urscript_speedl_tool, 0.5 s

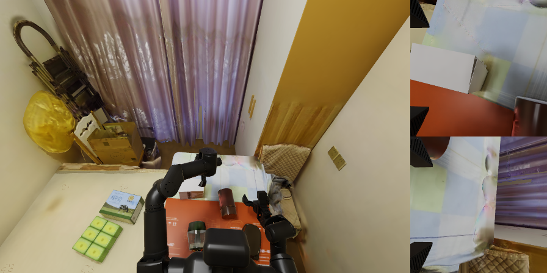R 325 1093 518, -6 58 81, 100 0 7, 108. L -43 1001 586, -25 96 9, 24 15 -96, 108. Camera 1237, 0 72 70, 100 0 0

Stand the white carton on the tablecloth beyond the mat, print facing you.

speedl(in_tool([0.000, 0.000, 0.000, 0.00, 0.00, 0.00]), a=5) # right
rq_move(0) # right
speedl(in_tool([0.046, 0.007, 0.082, -0.13, -0.39, 0.34]), a=5) # left
rq_move(0) # left
